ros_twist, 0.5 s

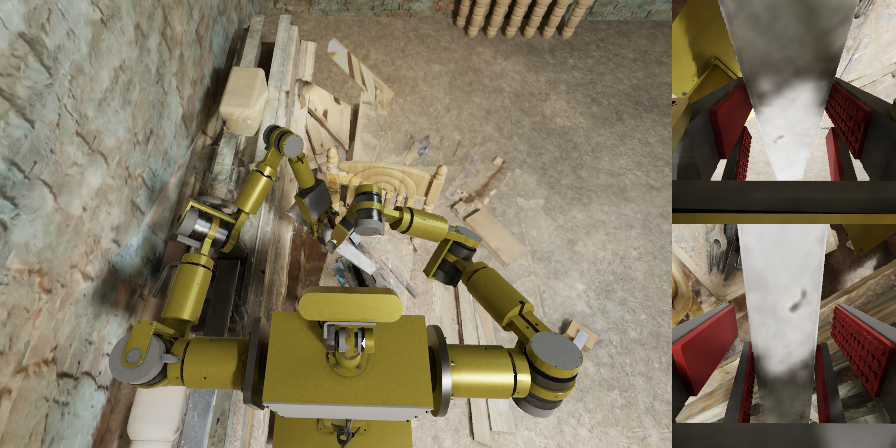R 414 30 404, 16 21 -97, -79 61 0, 64. L 438 62 400, -22 -26 -94, 79 -61 -2, 50. Camera -151 12 1445, 52 2 -86, 3 -100 -1

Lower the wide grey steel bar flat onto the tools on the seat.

right_twist: {linear: {x: 0.001, y: -0.001, z: -0.001}, angular: {x: -0.01, y: 0.01, z: -0.01}}
right_gripper: {position: 0.030}
left_twist: {linear: {x: 0.000, y: 0.001, z: -0.002}, angular: {x: 0.00, y: 0.00, z: 0.00}}
left_gripper: {position: 0.034}
